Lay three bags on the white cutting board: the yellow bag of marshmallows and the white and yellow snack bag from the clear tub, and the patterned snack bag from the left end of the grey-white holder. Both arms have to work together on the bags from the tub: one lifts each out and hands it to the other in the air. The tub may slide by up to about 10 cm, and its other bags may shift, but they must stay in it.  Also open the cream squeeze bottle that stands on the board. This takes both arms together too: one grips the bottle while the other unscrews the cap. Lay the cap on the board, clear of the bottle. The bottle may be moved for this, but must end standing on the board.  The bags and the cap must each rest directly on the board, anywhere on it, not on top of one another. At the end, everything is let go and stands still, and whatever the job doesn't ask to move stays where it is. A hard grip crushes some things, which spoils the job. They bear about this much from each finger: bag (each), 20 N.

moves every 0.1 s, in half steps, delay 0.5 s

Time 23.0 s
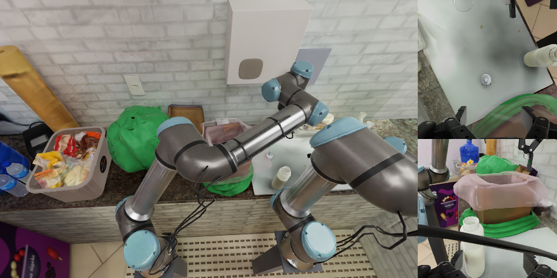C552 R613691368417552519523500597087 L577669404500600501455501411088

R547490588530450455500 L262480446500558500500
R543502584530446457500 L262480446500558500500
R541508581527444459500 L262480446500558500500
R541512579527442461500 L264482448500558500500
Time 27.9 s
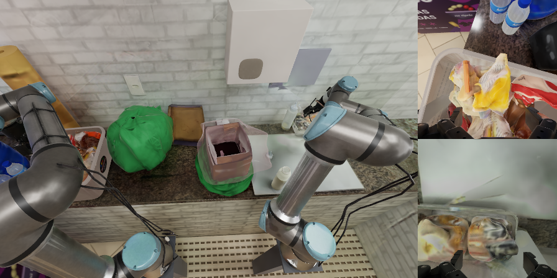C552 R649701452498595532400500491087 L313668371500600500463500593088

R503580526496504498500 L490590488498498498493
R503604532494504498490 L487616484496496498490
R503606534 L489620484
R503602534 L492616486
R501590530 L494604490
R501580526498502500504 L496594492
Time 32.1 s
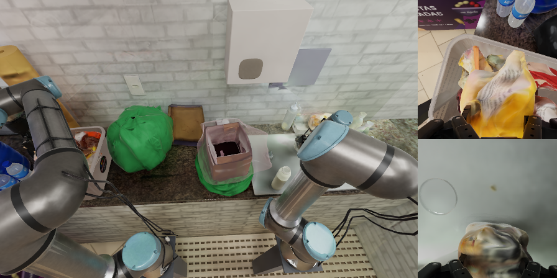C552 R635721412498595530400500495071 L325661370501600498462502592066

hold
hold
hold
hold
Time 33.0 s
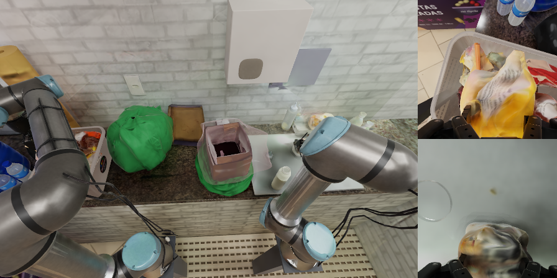C552 R635725412499595531400500495071 L327660370501600498462502592066

R495348464492514508500 L640488501504510490500
R485340463483530517500 L644488501504510490500
R475346463475546527500 L646488501504510490500
R467368467469558533500 L646488501504510490500
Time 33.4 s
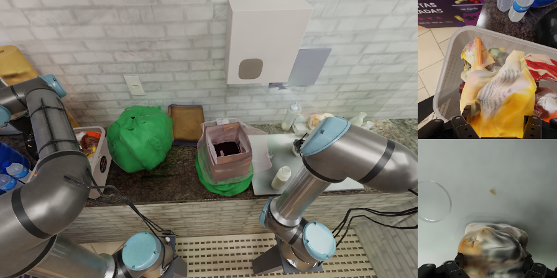C552 R634724411498595530400500496087 L334659371502600499464502593066

R461390473465566539500 L646488501502510490500
R457406476463570541500 L646490501502510490500
R457416480461572541500 L646492503502510490500
R455422482461574541500 L646494503502510490500
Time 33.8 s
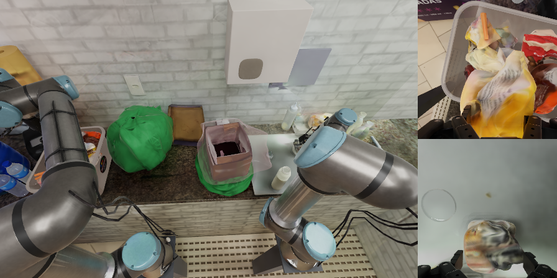C552 R633708407496596526400495504087 L351657371506600501468501595066

R455428484460574543500 L646494505502510490500
R455430484460574543500 L646496505502510490500
R455430484460574543500 L646498505502510490500
R453428484460574543500 L648500505502510490500
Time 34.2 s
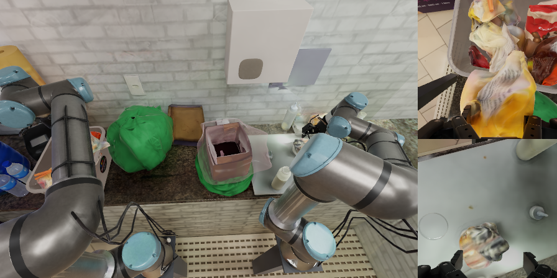C552 R629695404486598514407482533087 L368655372510599502472501596066

R451428484460572543500 L648502507502508490500
R443428484460572543500 L648504509502508490500
R437426484458572543500 L646504509502508490500
R423426481458572545500 L646506509502508490500
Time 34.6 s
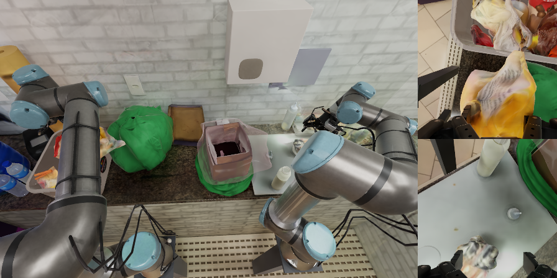C552 R623687402471596505426475562087 L386654372514599503476501597066

R413424481458572545500 L646508511502508490500
R389420476458570545500 L646510511502508490500
R367416473458570545500 L646512511502508490500
R337420470462560543500 L646514513502508490500
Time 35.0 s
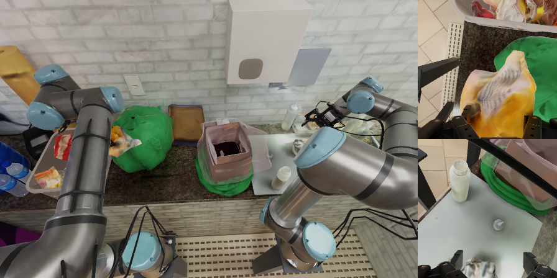C552 R617680400455589501453476585087 L403654373518598503479501598066

R313426468467550539500 L646514513500508490500
R295438465475532533500 L646516513500508490500
R285446463483518525500 L646516513500508490500
R279456462489506520500 L646516513500508490500
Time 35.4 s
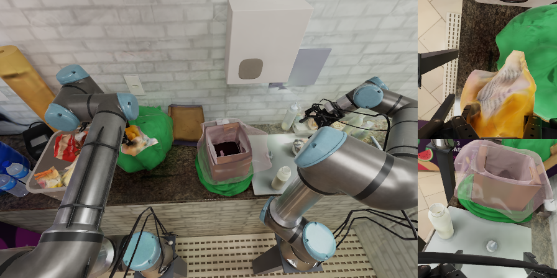C552 R606671398439579502484486598087 L421655375523597504483500598066

R275462462496498514500 L646516513500508490500
R273466462498494512500 L646516515500508490500
R273468460500490510500 L646518515500508490500
R273470460500490510500 L640518515500508492500
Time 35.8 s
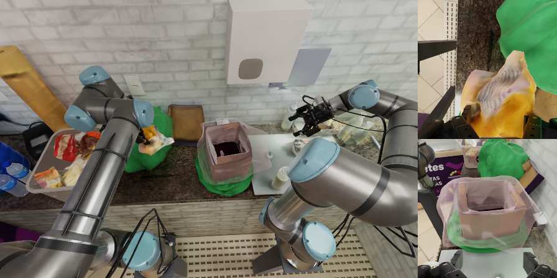C552 R583663395428569505505498600087 L438656377527596503486501599066

R273470460500488510500 L636518513500508492500
R273470460500488510500 L600514509500506494500
R273470460500488510500 L568510506
R273470458502488510500 L538508503
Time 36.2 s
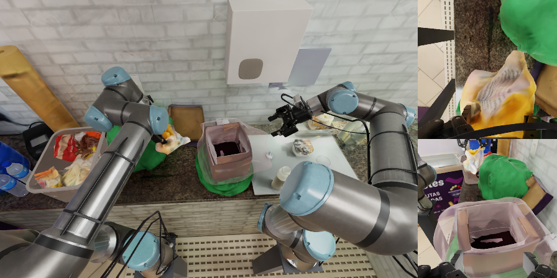C552 R557659391424565503504501600087 L456657378531595503489500599066

R271470458502488510500 L520506501
R289472461502490510500 L510506500
R305474463500490510500 L504506500
R359480471500492508500 L502504500
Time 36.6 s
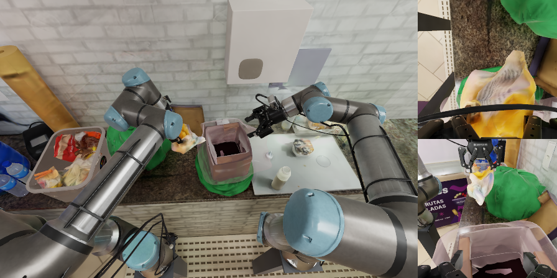C552 R529656387422562499499501600087 L470659380534594502492500600066

R407486481500496506500
R448490488
R474494493
R488496496
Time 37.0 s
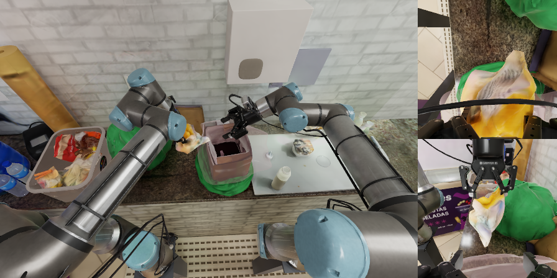C552 R503653383419559496495500600087 L472659380534594502493500600066

R494496496
R498498498
hold
hold
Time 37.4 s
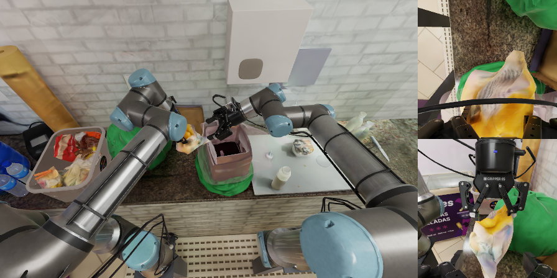C552 R492651381418557494493500600087 L473660380534594502493501600066

hold
hold
R482512497502500492500
R460528495505502482500
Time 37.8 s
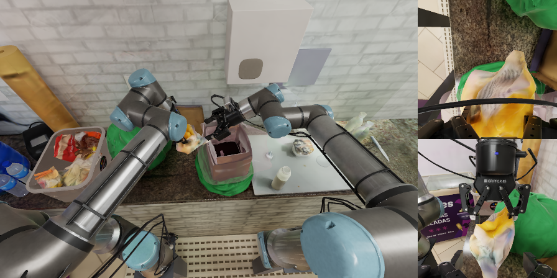C552 R491651380418557494493500600087 L473660380534594502493501600066

R442542494505504480500
R428552496505504482500
R426556495502504488500
R426560497502502492500
R430558498
R434556498
R450544498
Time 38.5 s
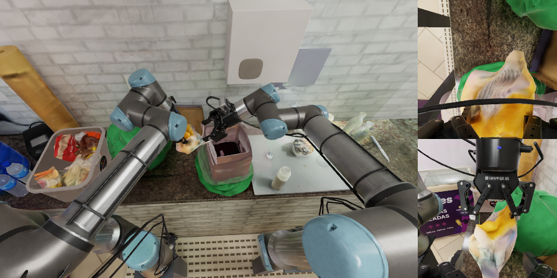C552 R487654380422562496494499600087 L472660380534594502493501600066

R466532499
R480520499
R488512500
R494508500498500500493
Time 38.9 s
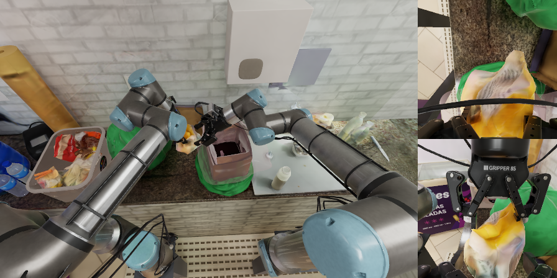C552 R478661379424564497494498600087 L472660380534594502493501600066

R496504500498500500493
R498502500500500500493
hold
hold
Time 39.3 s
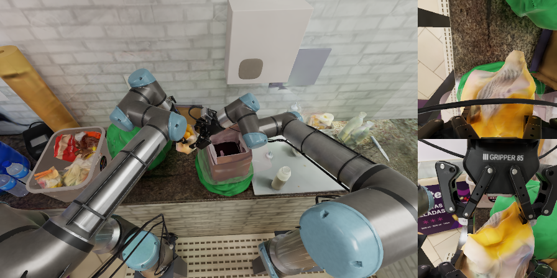C552 R474664379424565497494498600087 L472659380534594502493501600066

R500500500
hold
hold
hold
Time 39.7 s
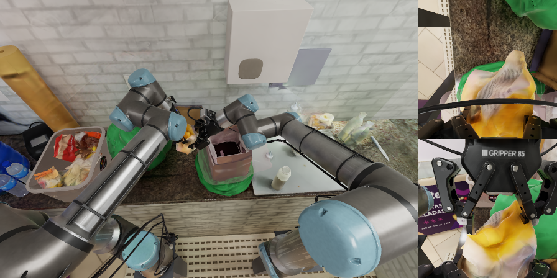C552 R474665379424565497494499600080 L472660380534594502493501600066

hold
L500500500500500500515
L500500500500500500515
L490476500500500500515
L482452499500500500515
R520498509 L454428496502500502500
R537498517 L430412496502500504500
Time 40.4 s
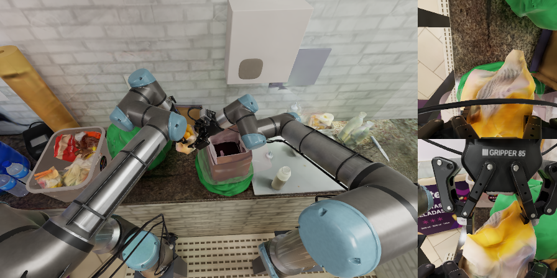C552 R474665379424565497494498600080 L472659380534594502493501600066

R585500539 L398430492506500510500
R626502556 L374454492508500514500
R664502574498498502500 L356482491509498516500
R687502583 L346504491509498518500
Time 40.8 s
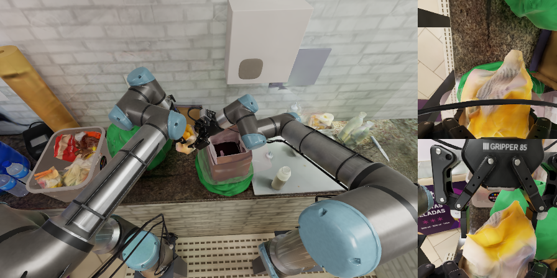C552 R474665379424565497494498600080 L471656380534594502493501600080

R701498589498496504500 L340516488509498520500
R707498591498494506500 L338524488509500520500
R711498593498492506500 L338528486509500520500
R713498593498490506500 L338528486509500520500
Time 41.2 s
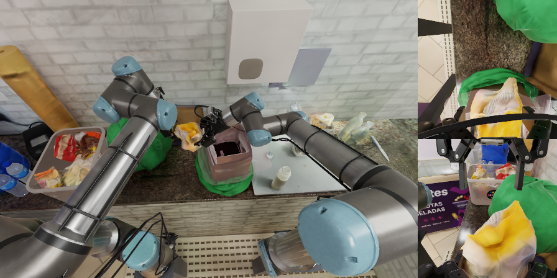C552 R485666384424565497494498600080 L459648380531595504493498600081

R715500593498490506500 L338530488509500520500
R715500593498490506500 L336530488511500520500
R715500593498490506500 L336530488511500520500
R715500593498490506500 L336530488511500520500
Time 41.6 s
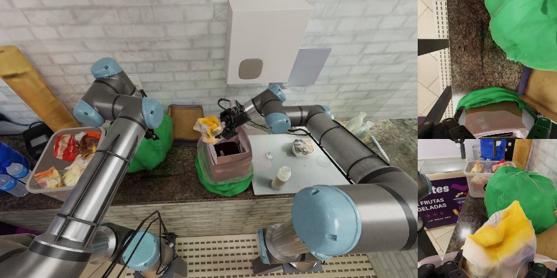C552 R509666395423564495492499600080 L440650379523597509493493599081

R715500593498490506500 L338532488509500520500
R717502594498490506500 L338534488509500520500
R717506594498490506500 L338538488507500518490
R717510594498490506500 L340540488507500516490
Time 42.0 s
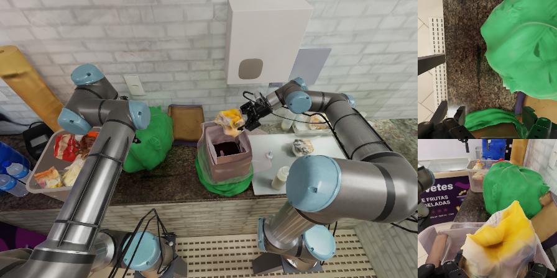C552 R534666406422562491488500599080 L421653378515598513493488599081

R703542589498490506500 L340544488506500514490
R691572585498492506500 L342546489506500512490
R646624565498494506500 L344552489504500510500
R604664548500494504500 L344558489502500508500
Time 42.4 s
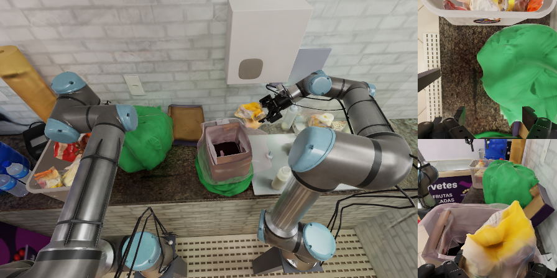C552 R560666418421560487484500599080 L402657377507598518495483598081

R557696528 L346562491
R522716515 L348566491
R498728502 L360564491
R484732497 L370560491
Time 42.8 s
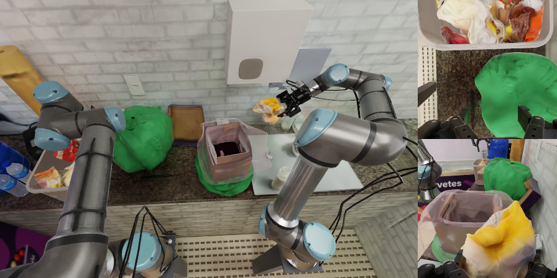C552 R583671428420558484480500598080 L383662376502598521496479598070

R478728493 L404544493
R476720493 L436530496
R480682493 L464516497
R486646496 L482508499
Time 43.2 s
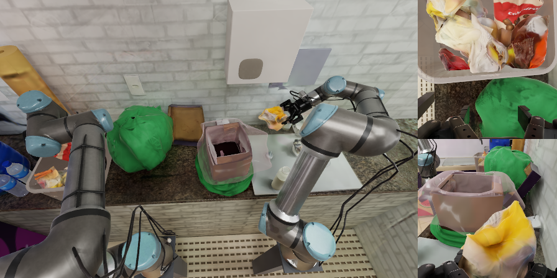C552 R590694432420558483479500598080 L365669375499598521496479598070

R490598496 L490504500
R494560498 L496502500
R496534498
R498518500
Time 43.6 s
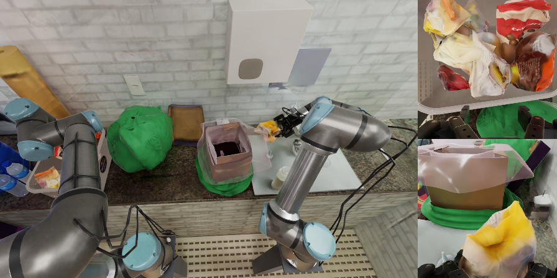C552 R588721431420558482478500598080 L354674374499598521496479598070

R498510500
R498506500
R498504500
hold
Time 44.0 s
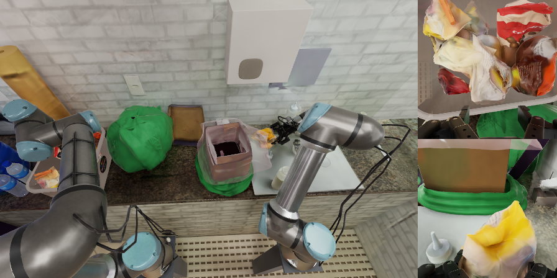C552 R587732431420558482478500598080 L353675374499598521496479598070

hold
hold
hold
hold
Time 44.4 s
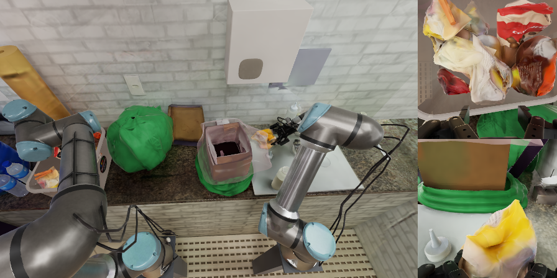C552 R587733431420558482478500598080 L353675374499598521496479598070

hold
R502500500500500500507 L488518498512506500500
R502500500500500500507 L478534499524514503500
R506486500500500500507 L466550499538520503500
R510472502500500500507 L458560499546526506500
R526428505 L454566496552528506500
R540386509 L452570496554530506500
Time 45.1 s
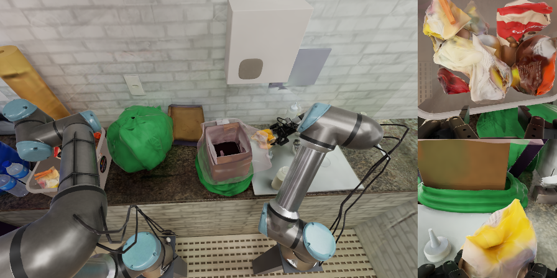C552 R586733431420557482478500598080 L353675374499598521496479598070

R550346504500504498500 L456576496550528506500
R556320496500508496500 L458580497548526506500
R551306472500518490500 L468582497534520505500
R546302452500526486500 L478582497524514503500
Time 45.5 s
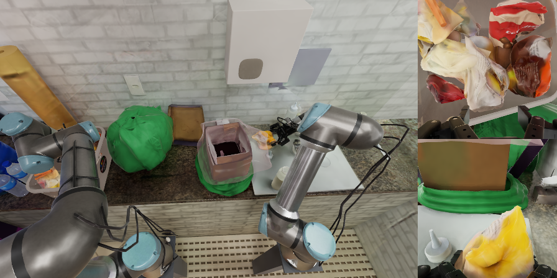C552 R587731431420557482478501598087 L349681374500593536505464593070

R538300433503534482500 L488576498514508502500
R533304419501538480500 L494570498508504500500
R529306413501540480500 L496560498
R527306411501542480500 L498552498
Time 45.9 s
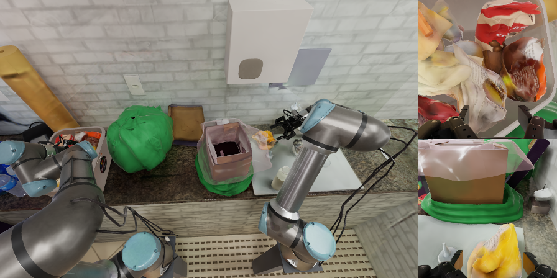C552 R593713431420558483480501598087 L344690374504584554516446583070

R525326419501538482500 L498536498
R521346427503534484500 L498524500
R514390446502524488500 L498514500
R509430464500516492500 L498508500
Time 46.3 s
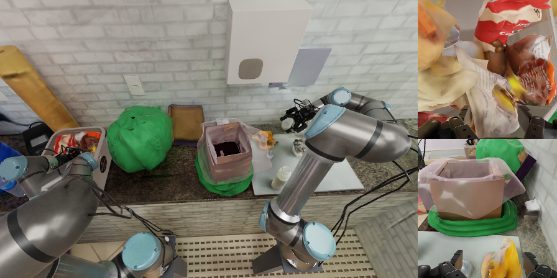C552 R598689423423564495494501600087 L343699374505581559519442579070

R505462478500510496500 L498504500
R502482488
R500492494
R500496498
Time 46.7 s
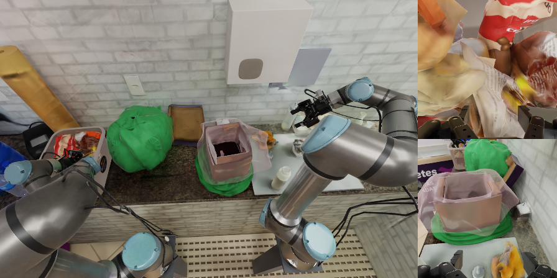C552 R601669414428569506510501600087 L343703373505581559519441579070

hold
hold
hold
hold
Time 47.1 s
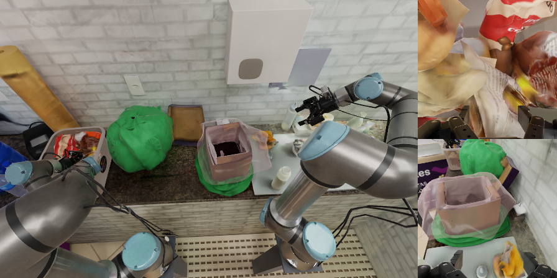C552 R601664412430570509514501599087 L343703373505581559519441579070

hold
L502496508506500500500
L501494516514502500500
L503492524522502501500
L503494528526502501500
L503488528526498497500
L503484530522494493500
L503478528518488487500
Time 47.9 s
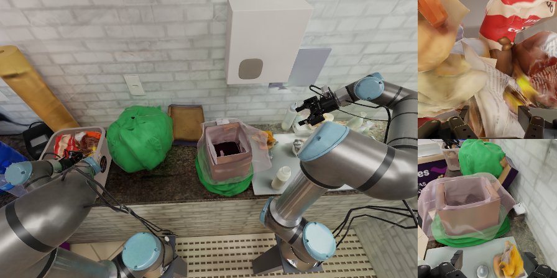C552 R601664412430570510514500599087 L342703374505580560520440578070

L503474528513486482500
L503470526511482480500
L503468528509482480500
L503474522507486484500
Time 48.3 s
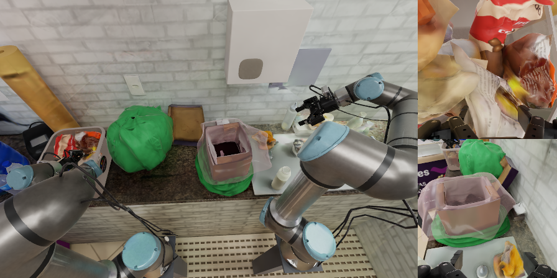C552 R601664412430570510514500599087 L343702377505573568519432571070

L503480516504490490500
L502488510502494494500
L502494506
L502496504
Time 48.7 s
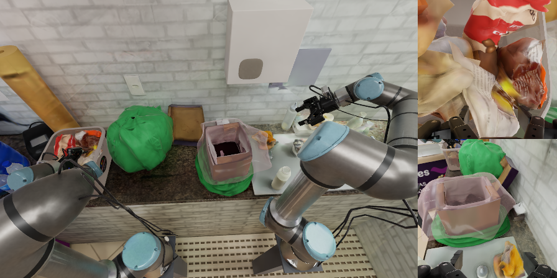C552 R601664412430570510514501599087 L343699380506569572510428568070

L500496504
L500496502
hold
hold
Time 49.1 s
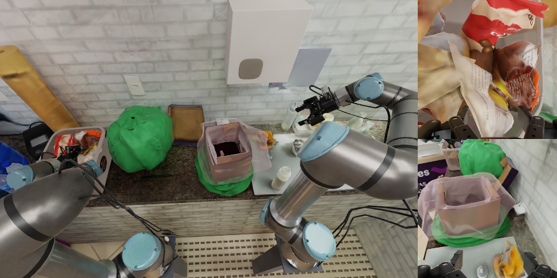C552 R601664412430570510514500599087 L343697382506567574504426567070

hold
hold
hold
hold
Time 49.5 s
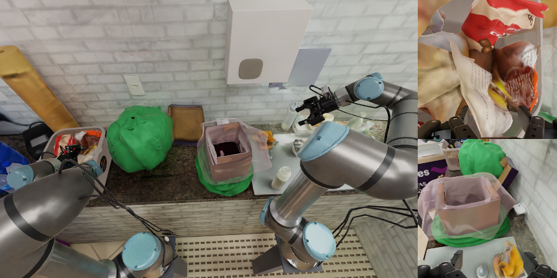C552 R601664412430570510514500599087 L343697382506567574503426567070

L500512506
L500520514
L499530522
L497536528502500498500
L497540526502500498486
L497542522502500498486
L497538516500500498486
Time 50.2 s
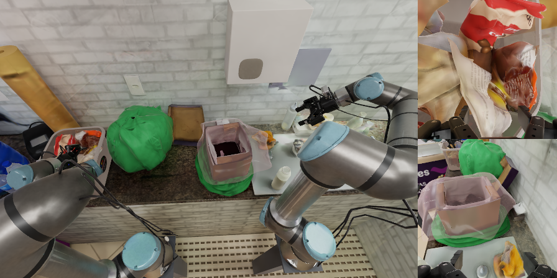C552 R601664412430570510514501599087 L343697383506567574504426567070

L498536512
L500526508
L500518506
L500512504
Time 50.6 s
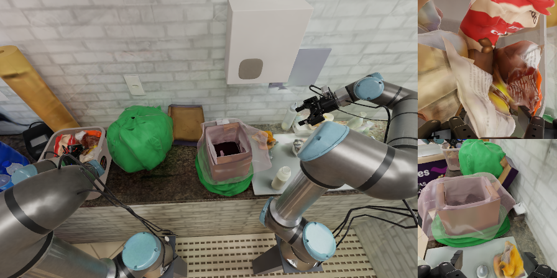C552 R601664412430570510514500599087 L343701386506567574504426567070

L500508502
L500506502500500500481
L500504502500500500481
L500502502500500500481
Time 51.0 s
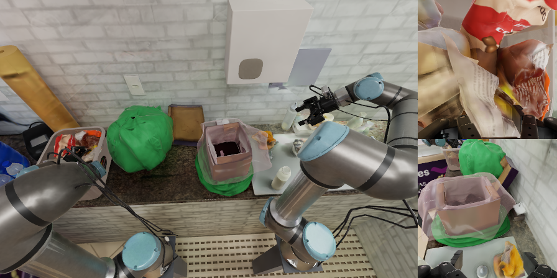C552 R601664412430570510514500599087 L343704387506567574503426567056

hold
hold
hold
hold
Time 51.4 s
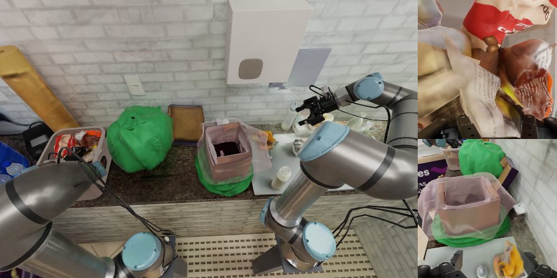C552 R601664412430570510514500599087 L342705387506567574503426567056

hold
L500500500500500500495
L500500498500500500495
L500500498500500500495
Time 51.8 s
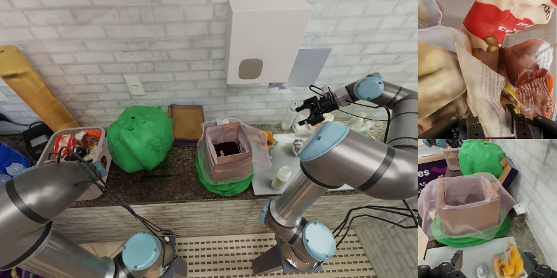C552 R601664412430570510514500599087 L342706387506567574503426567038

hold
hold
hold
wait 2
L500480492
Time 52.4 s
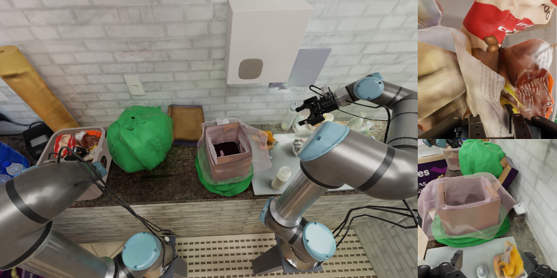C552 R601664412430570510514500599087 L342706387506567574503426567033

L498458486
L499434480
L497416474
L495396474492498502500
L495382472484498501500
L495368472470496503500
L495358472460494505500
L499350474452492504500
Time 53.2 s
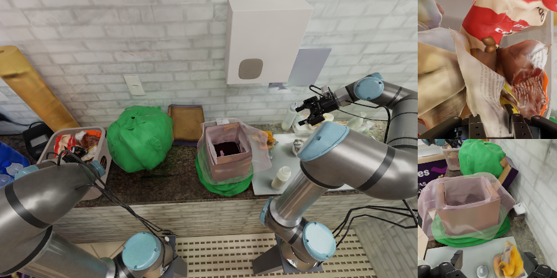C552 R601664412430570510514500599087 L343701385506567574503426567033

L499344474446492504500
L501354474448492504500
L501364476452492504500
L503400482464494505500
